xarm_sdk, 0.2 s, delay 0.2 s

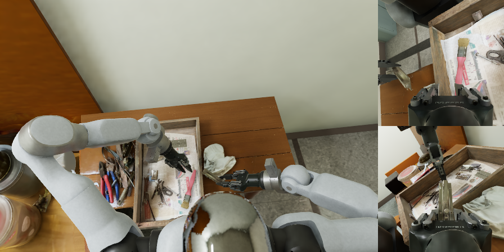R 246 -86 152, 17 84 -52, 80 -43 -43, 32. L 301 43 126, -31 -48 -82, 14 83 -53, 33. Camera -1 56 1182, 44 -3 -90, -6 -100 0
right.set_servo_cartesian([245.7, -86.1, 152.1, -140.3, -47.8, 30.2])
right.set_gripper_position(264)
left.set_servo_cartesian([300.6, 43.1, 125.9, -147.0, -11.2, 163.4])
left.set_gripper_position(279)

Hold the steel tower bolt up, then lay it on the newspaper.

right.set_servo_cartesian([225.5, -102.9, 138.8, -163.3, -46.9, 55.0])
right.set_gripper_position(0)
left.set_servo_cartesian([291.1, 43.3, 105.9, -157.8, -17.1, 158.4])
left.set_gripper_position(275)
